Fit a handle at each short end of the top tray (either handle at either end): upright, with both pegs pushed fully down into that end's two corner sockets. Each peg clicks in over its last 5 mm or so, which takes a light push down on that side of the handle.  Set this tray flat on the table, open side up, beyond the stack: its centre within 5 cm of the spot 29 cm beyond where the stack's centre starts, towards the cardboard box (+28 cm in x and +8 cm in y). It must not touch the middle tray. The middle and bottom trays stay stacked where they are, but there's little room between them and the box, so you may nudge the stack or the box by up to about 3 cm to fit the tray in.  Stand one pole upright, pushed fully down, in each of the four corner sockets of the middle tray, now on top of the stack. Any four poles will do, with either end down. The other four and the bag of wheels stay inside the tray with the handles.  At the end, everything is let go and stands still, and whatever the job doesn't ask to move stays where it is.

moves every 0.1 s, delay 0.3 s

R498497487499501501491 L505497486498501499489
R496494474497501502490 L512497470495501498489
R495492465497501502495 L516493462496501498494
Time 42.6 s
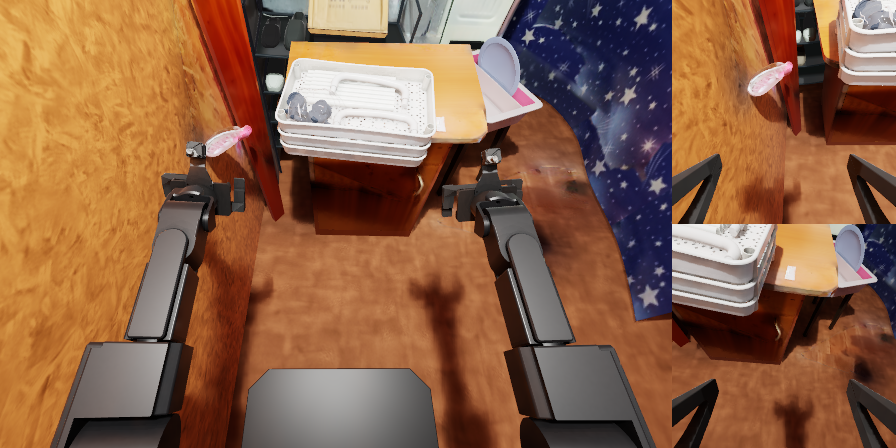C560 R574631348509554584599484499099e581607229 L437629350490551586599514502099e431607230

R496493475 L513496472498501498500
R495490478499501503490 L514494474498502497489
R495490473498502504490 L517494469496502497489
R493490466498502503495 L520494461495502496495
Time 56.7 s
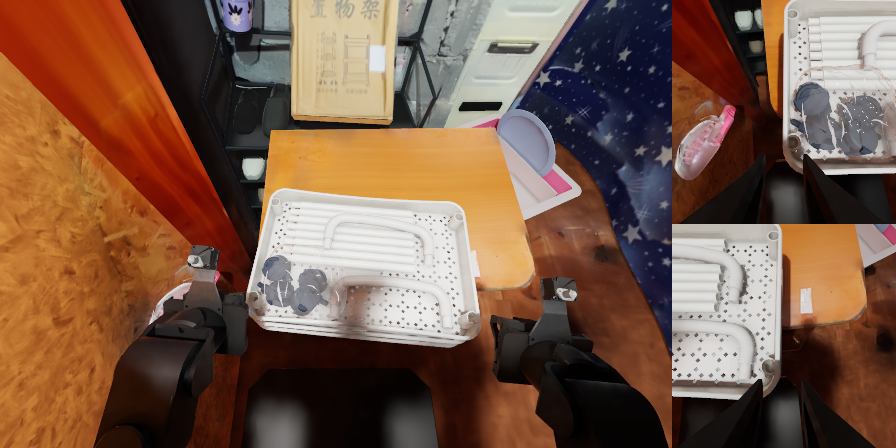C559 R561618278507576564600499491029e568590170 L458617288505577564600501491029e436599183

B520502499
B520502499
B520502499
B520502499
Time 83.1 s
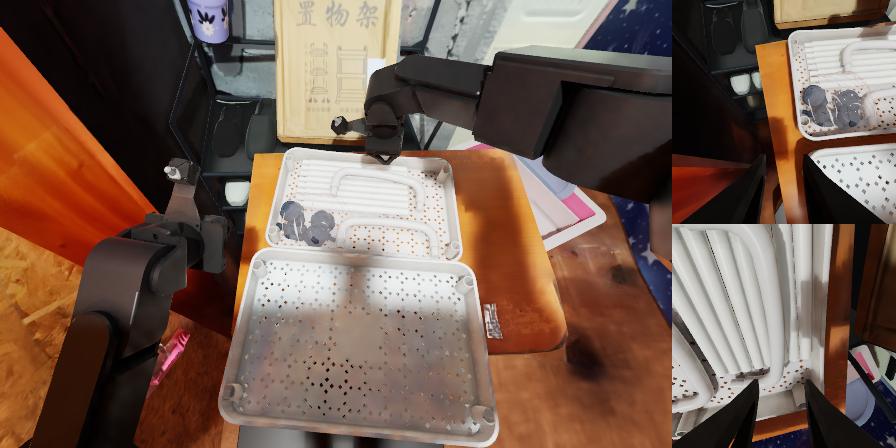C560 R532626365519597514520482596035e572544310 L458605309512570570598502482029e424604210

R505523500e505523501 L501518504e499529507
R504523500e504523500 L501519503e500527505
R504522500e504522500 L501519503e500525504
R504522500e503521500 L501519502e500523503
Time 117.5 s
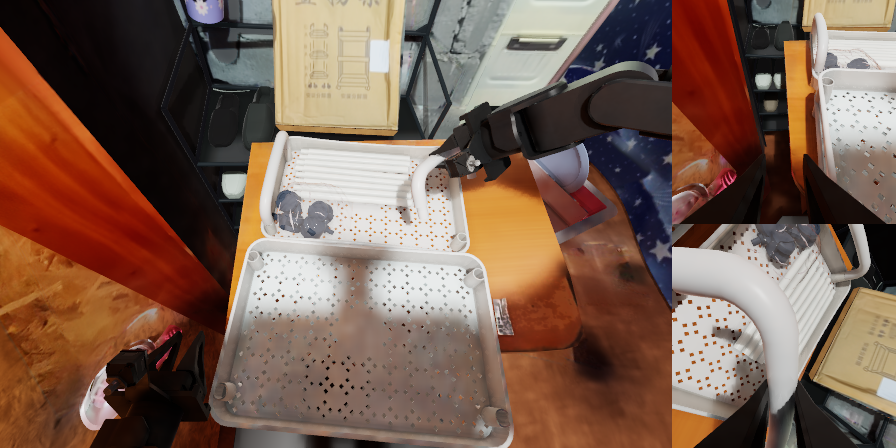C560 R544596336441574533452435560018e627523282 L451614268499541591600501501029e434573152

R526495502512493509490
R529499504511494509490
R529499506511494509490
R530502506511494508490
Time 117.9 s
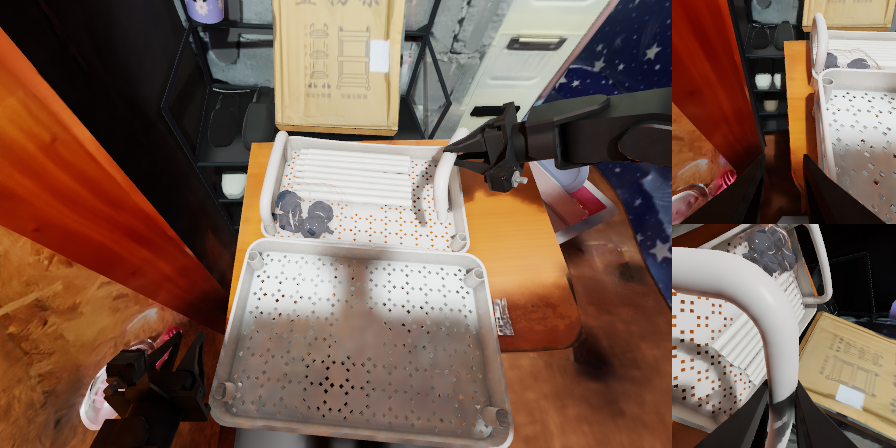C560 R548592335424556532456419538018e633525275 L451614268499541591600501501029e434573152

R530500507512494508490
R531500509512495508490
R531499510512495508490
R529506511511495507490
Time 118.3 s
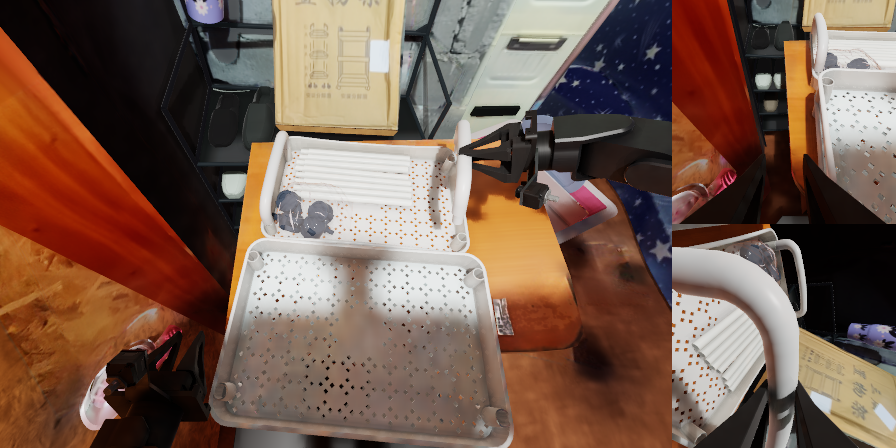C560 R553592334412540527465409519018e635529271 L451614268499541591600501501029e434573152

R525511511510496506490
R514510511506499504490
R506508510502501502490
R504503509
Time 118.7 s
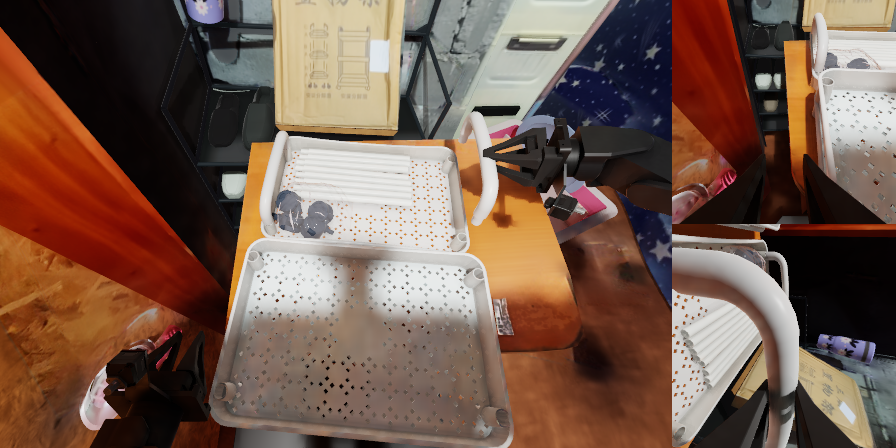C560 R562593334405524520476403500018e635534270 L451614268499541591600501501029e434573152

R503504509
R503504507
R503503507
R503503507
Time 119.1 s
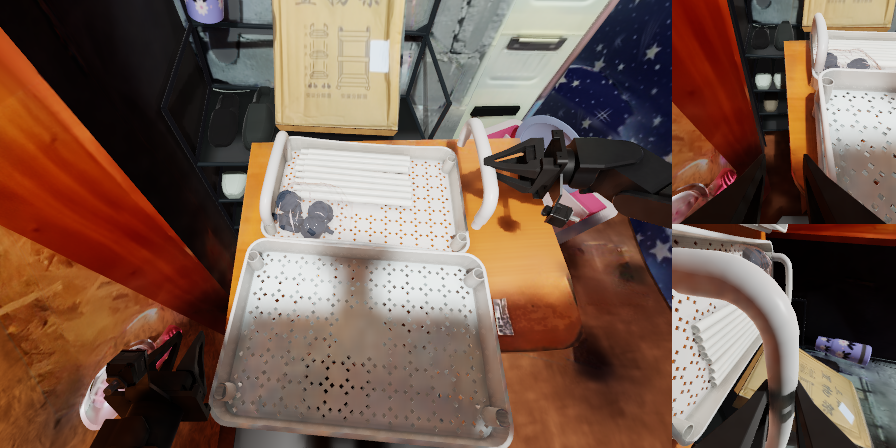C560 R564598335404521519478403497018e633539272 L451614268499541591600501501029e434573152

R502503507
R502502506
R502499506
R502497506
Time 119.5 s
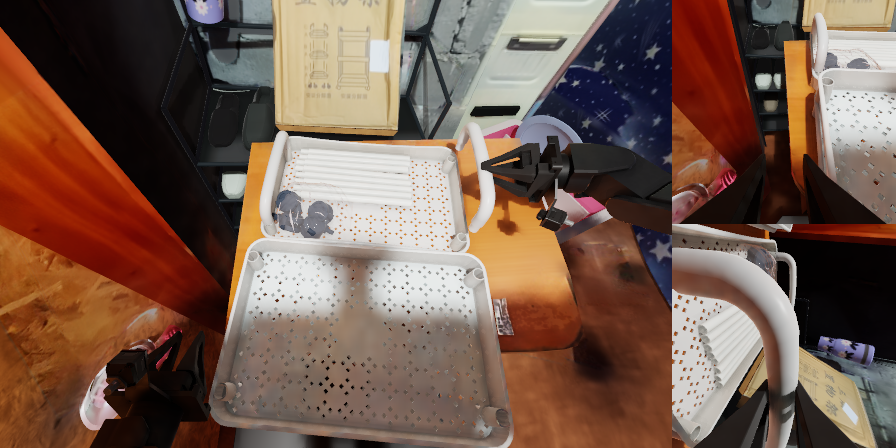C560 R564601335404521519478403496018e631541273 L451614268499541591600501501029e434573152

R502496506
R502496506
R501496505
R501496505
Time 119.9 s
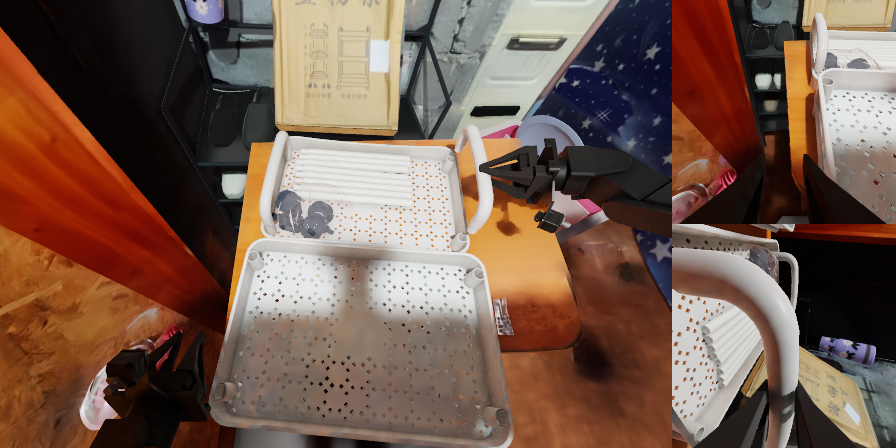C560 R564602335404521520478403497018e631542273 L451614268499541591600501501029e434573152

R500497503
R500499502
hold
hold
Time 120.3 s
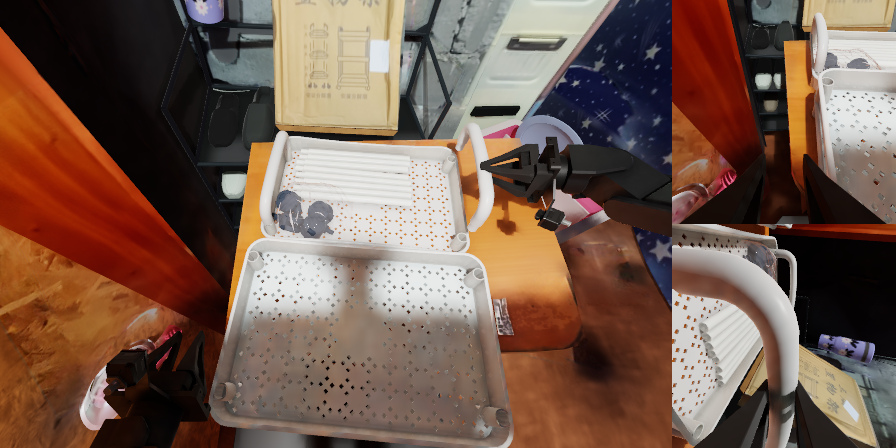C560 R565601336404520520478402497018e631542273 L451614268499541591600501501029e434573152

R499501502502500499490
R498503502503499499490
R498509500
R499513500
R501516498
R502515496
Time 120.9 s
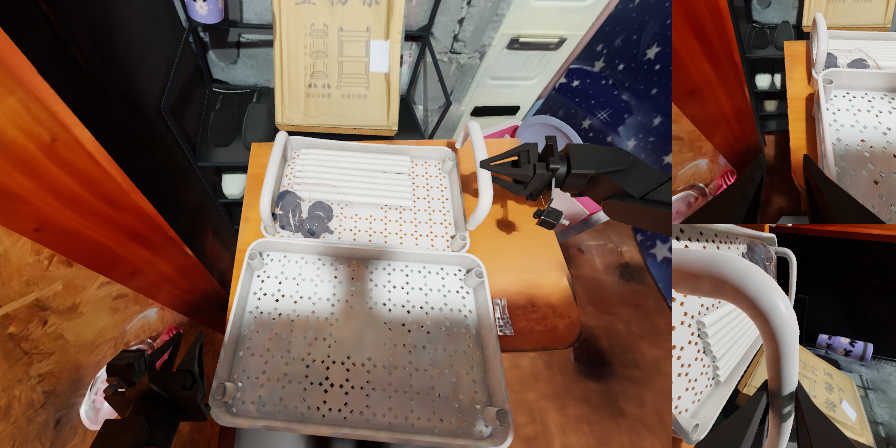C560 R564601337404520521479402494018e630542274 L451614268499541591600501501029e434573152

R501514495
R501513495
R500515495
R500517495
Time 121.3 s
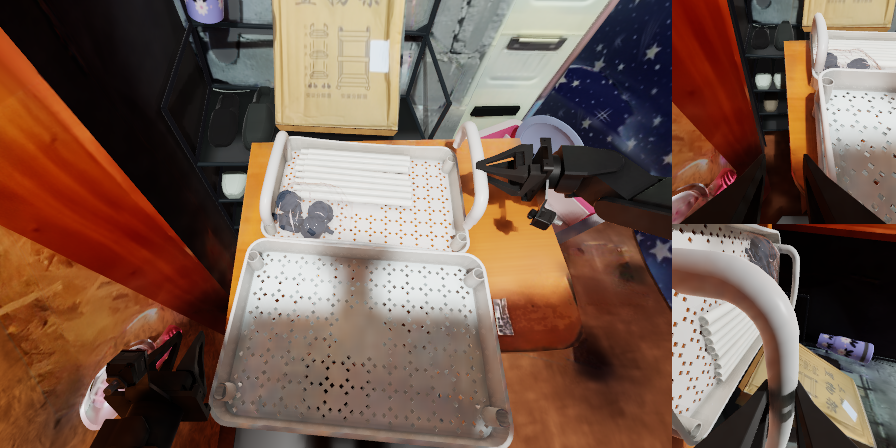C560 R564603338404520521479403493018e629544275 L451614268499541591600501501029e434573152

R500515495
R501512495
R501509495
R501508495
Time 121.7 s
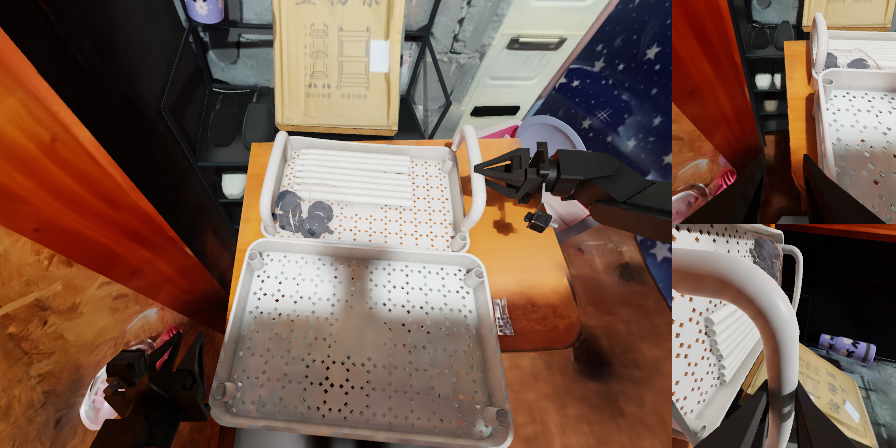C560 R564606338404520521478403493018e628546275 L451614268499541591600501501029e434573152

R500507495
R500507494
R500506496
R500504497
R500503498
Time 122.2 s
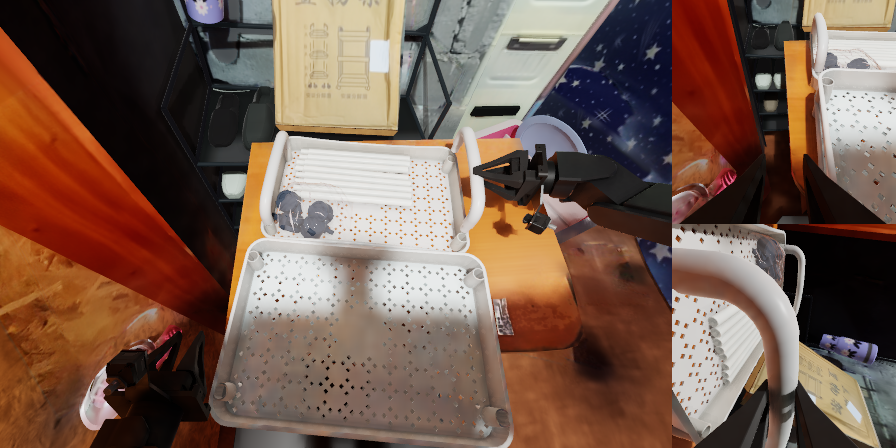C560 R564607338404520521478403493018e627546276 L451614268499541591600501501029e434573152

R500503498
R500503498
R500502499
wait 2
R501491498499500500490
R502480497498499499490
R501480498
R508483504
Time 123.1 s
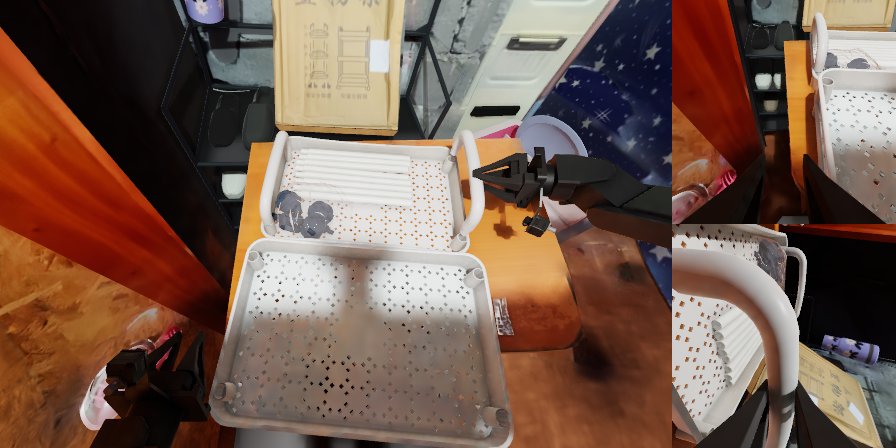C560 R564608337404520520478403494018e628546275 L451614268499541591600501501029e434573152

R507500503
R506506502
R506509503
R506508501
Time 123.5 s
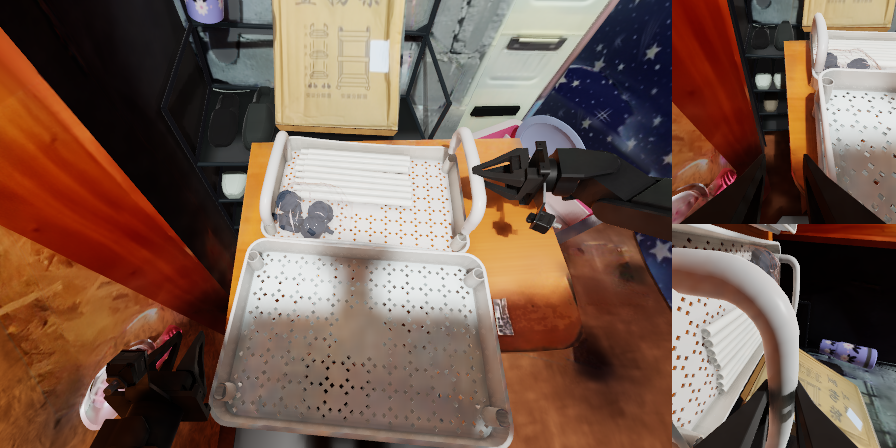C560 R562604335404521518478402495018e629544275 L451614268499541591600501501029e434573152

R501508501
R499507501
R499510502
R500510501
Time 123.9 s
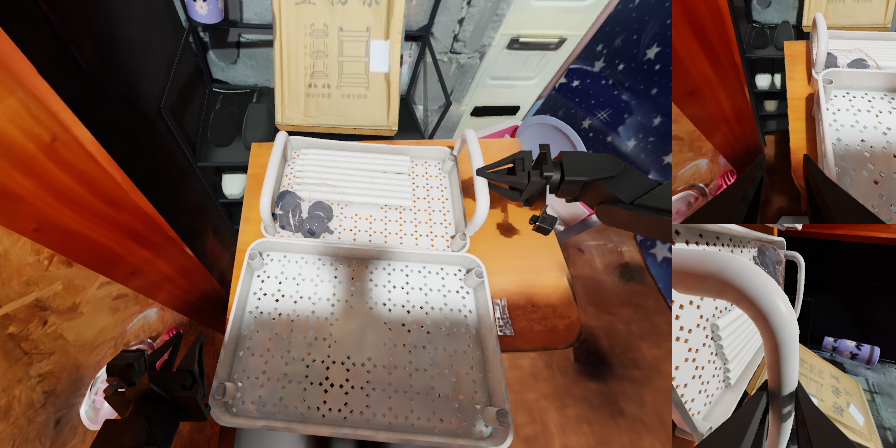C560 R565606336404522519477403495018e629545275 L451614268499541591600501501029e434573152

R500508501
R501504501
R501502502
R500502502
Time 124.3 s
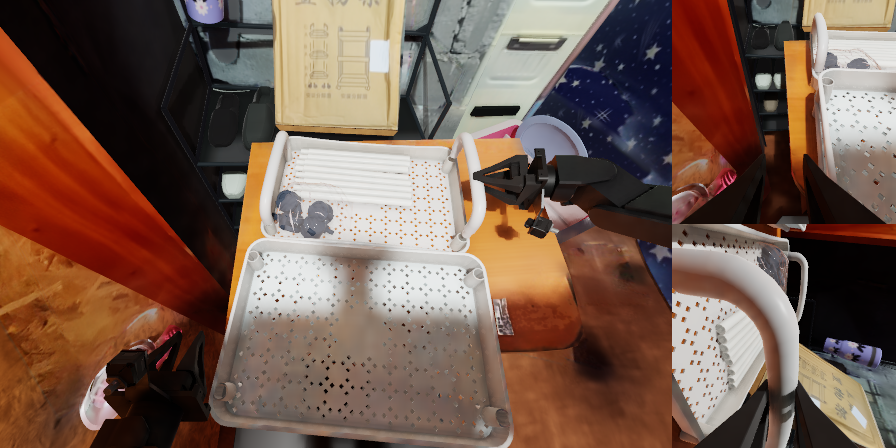C560 R564609336404522519477403495018e628546275 L451614268499541591600501501029e434573152

R500501502
R499501501
hold
hold
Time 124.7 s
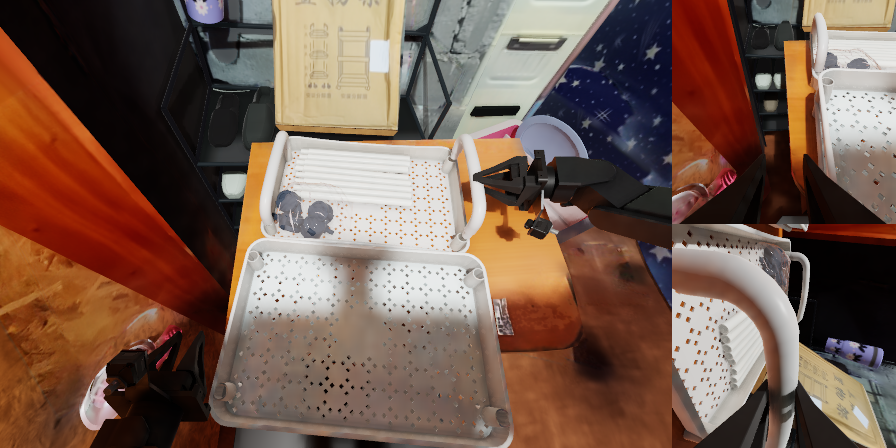C560 R565609336404522519477403495018e627547276 L451614268499541591600501501029e434573152

R499487501500501501490
R498474501501502502490
R499475499
R507484501
R509500502
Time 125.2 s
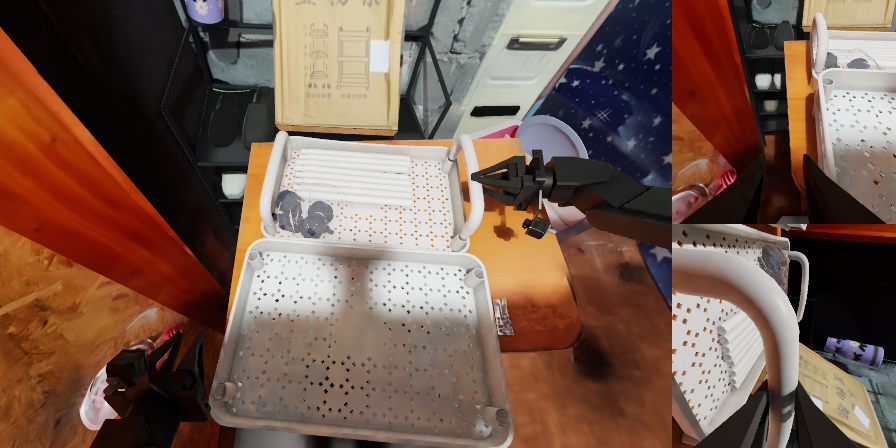C560 R563608336404521519478403496018e627546276 L451614268499541591600501501029e434573152

R508505502
R507508503
R507508501
R502508500
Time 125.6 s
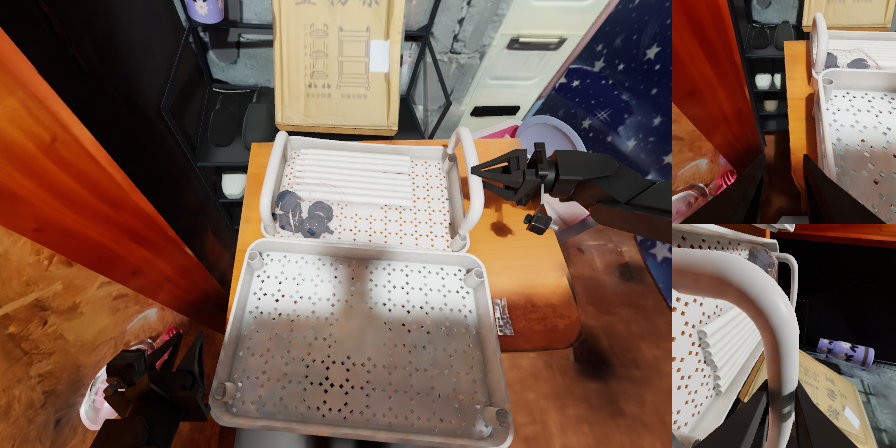C560 R562604336404519520479402494018e629544275 L451614268499541591600501501029e434573152

R500507500
R499509500
R501510500
R501508500
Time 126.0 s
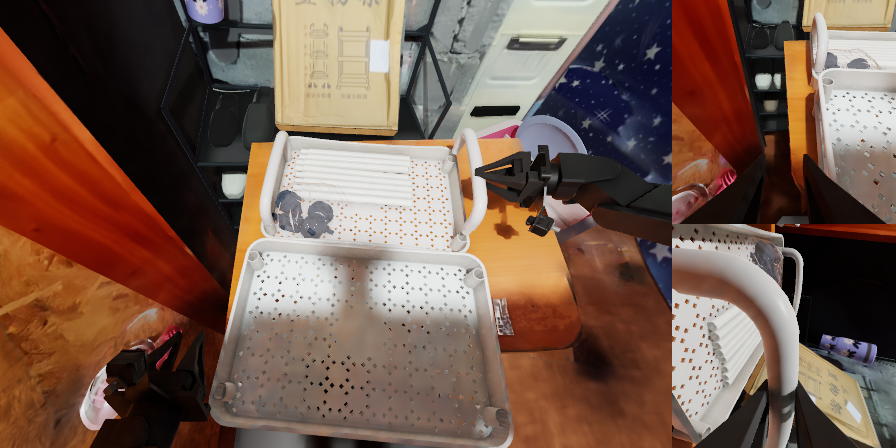C560 R564606336404520521479402494018e628545275 L451614268499541591600501501029e434573152

R501505500
hold
hold
hold
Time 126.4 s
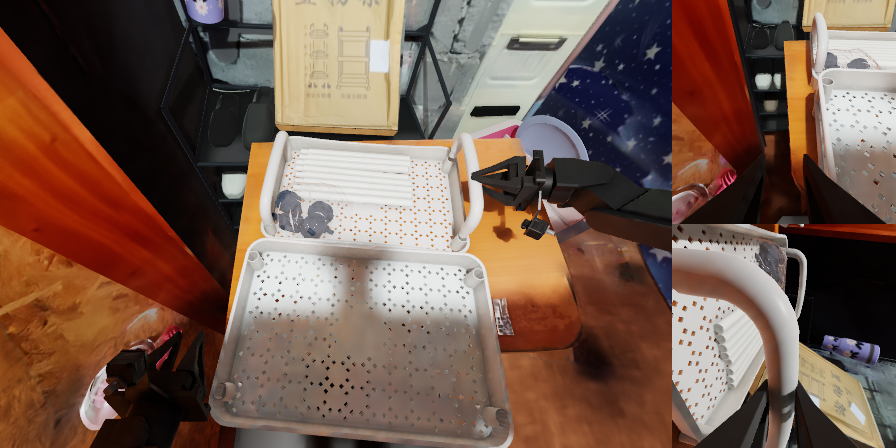C560 R564609336404520521479402495018e627547276 L451614268499541591600501501029e434573152

R501504499
R502507499500499500490
R502508499
R501509500
R500508500
R500508500
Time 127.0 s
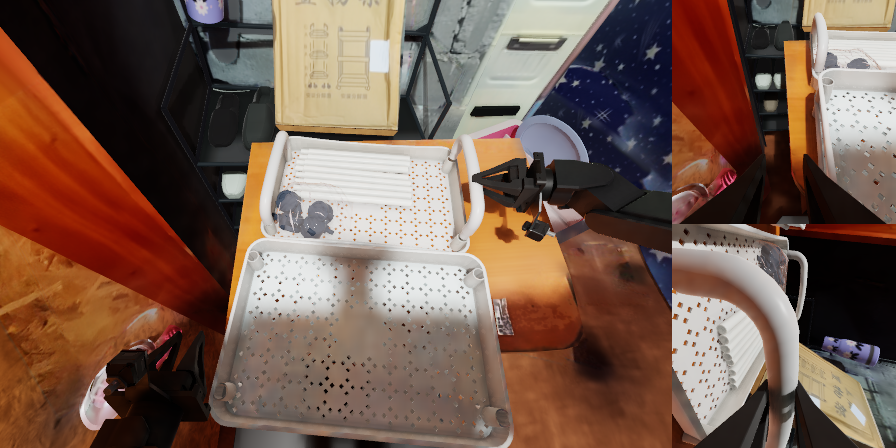C560 R564610336404520520479402494018e626548276 L451614268499541591600501501029e434573152

R500505500
R500502501
hold
hold
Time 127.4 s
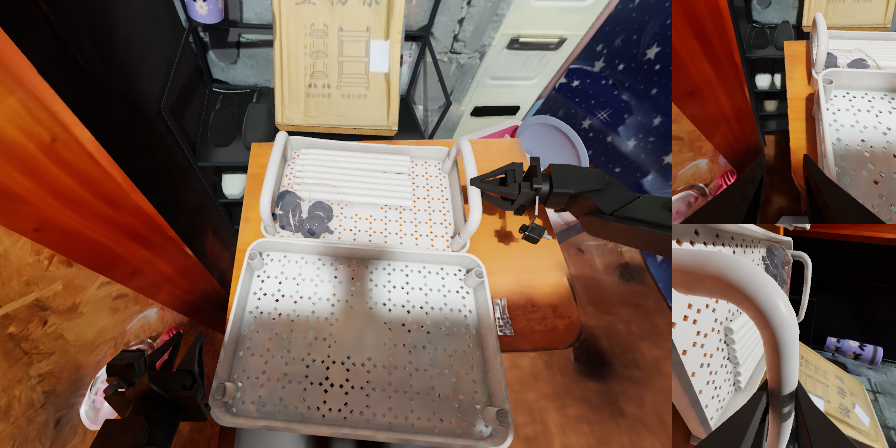C560 R564612336404520520479402494018e625550276 L451614268499541591600501501029e434573152

hold
R500505500499500500490
R500508501
R500510500
R501510500499500500490
R502510501
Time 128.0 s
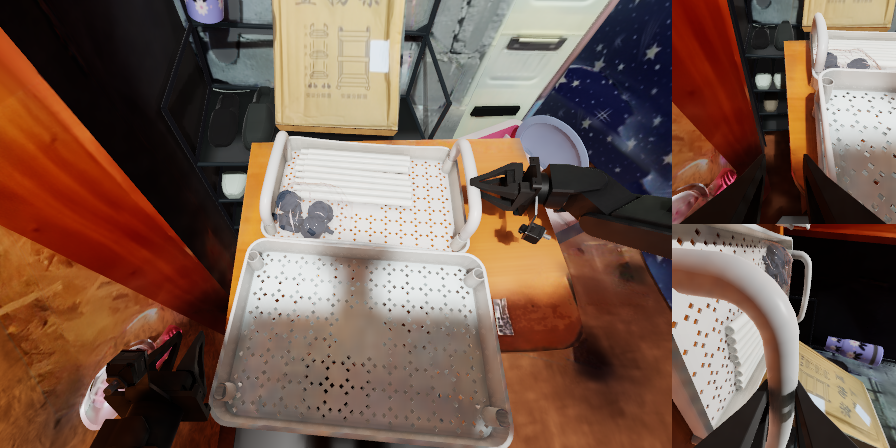C560 R565613336404520520479402495018e625550277 L451614268499541591600501501029e434573152

R501511501498500499490
R501510500
R501509499
R501509498
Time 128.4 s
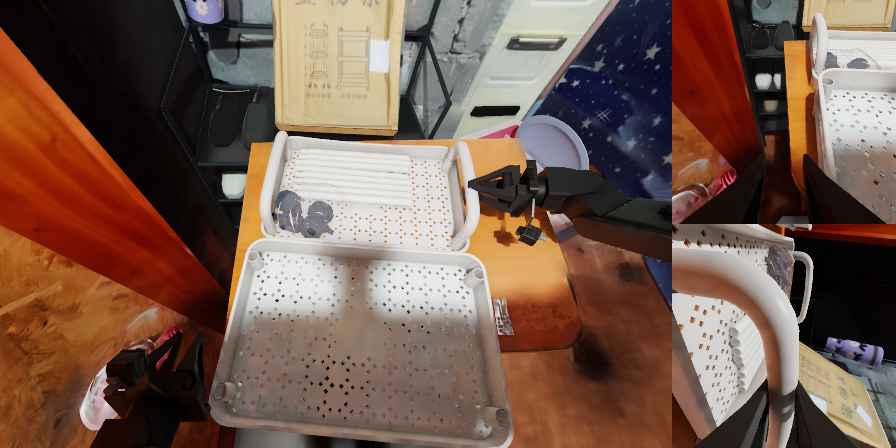C560 R565615336404519519480402494018e623552278 L451614268499541591600501501029e434573152

R501508498
R501505498
R501505498
R501505498
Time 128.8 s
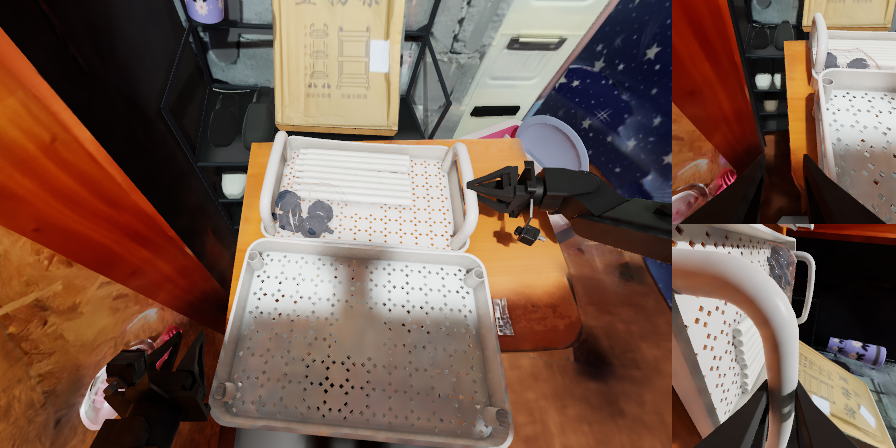C560 R564616337404519519480402495018e623553278 L451614268499541591600501501029e434573152

R501504498
R501504499
R501504498
R501504498
R501504498
R501504498
R501504498
R501504498
R501504499
R501504498499500500514
R501504499500500500513
R501504499500500500511
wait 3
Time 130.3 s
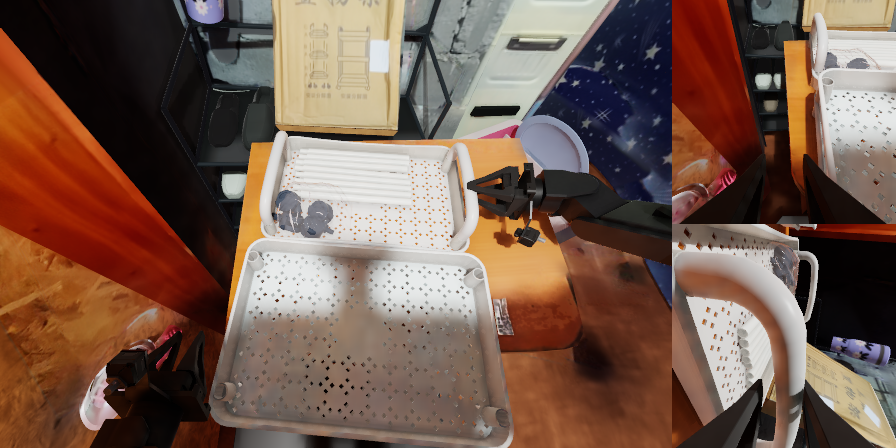C560 R565617336404520519479402496030e623553278 L451614268499541591600501501029e434573152

hold
R512496493
R524492487
R531491485
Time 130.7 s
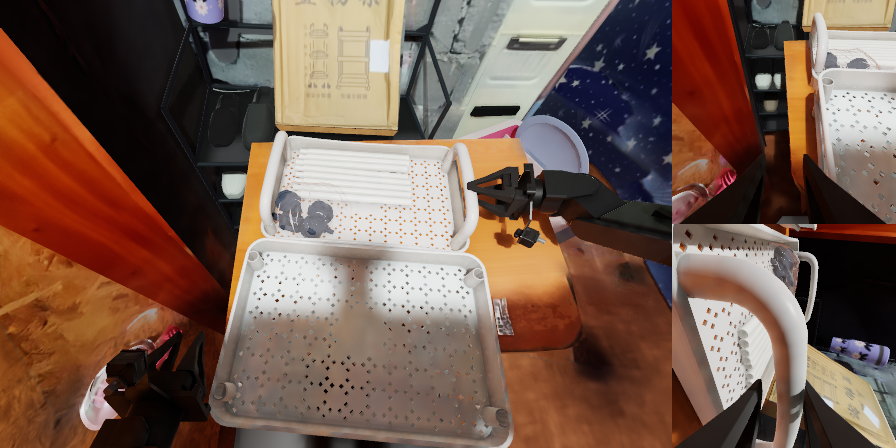C560 R565617336404520519479402496030e623553277 L451614268499541591600501501029e434573152

R530491491501503498500
R518472497
R507451498
R505454501503499501500
